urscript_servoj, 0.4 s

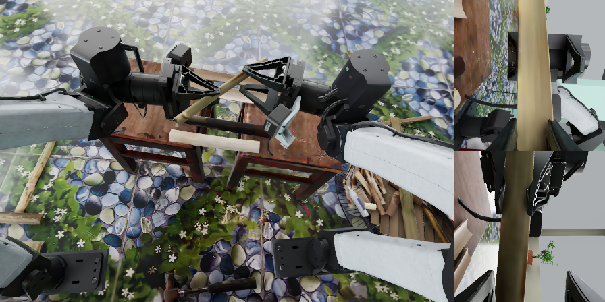R joints 2 82 32 48 -68 -91, 316 -124 375, 34 94 -1, 2 1 100, 52. L joints -30 103 54 45 66 -89, 295 -55 362, -10 -99 -3, 7 -4 100, 23. Camera 29 -47 714, 39 -8 -92, -6 -100 6
servoj([0.0353, 1.4265, 0.5594, 0.8313, -1.1954, -1.5883]) # right
rq_move(119) # right
servoj([-0.5235, 1.8061, 0.9349, 0.7841, 1.1441, -1.5607]) # left
rq_move(196) # left

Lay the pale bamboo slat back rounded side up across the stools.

servoj([0.0859, 1.4713, 0.5788, 0.8792, -1.0959, -1.5637]) # right
rq_move(118) # right
servoj([-0.5227, 1.7723, 0.9193, 0.8332, 1.1318, -1.5726]) # left
rq_move(224) # left
